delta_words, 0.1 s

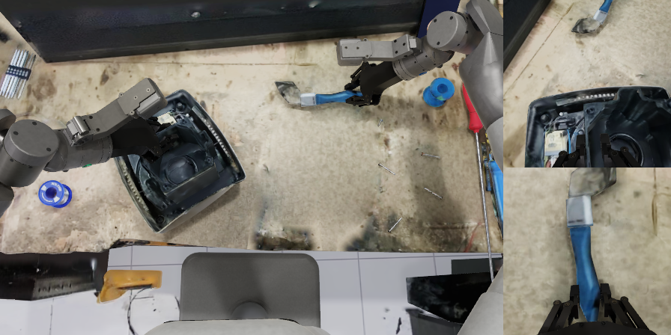R 211 840 361, -47 88 -2, -4 0 100, 23. L -143 711 231, 57 74 35, 53 0 -85, 16. Camera 866, 0 97 23, 100 0 0

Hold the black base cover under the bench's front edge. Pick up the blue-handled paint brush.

R down 11 near 2 tipaway 0 close 23 L close 16
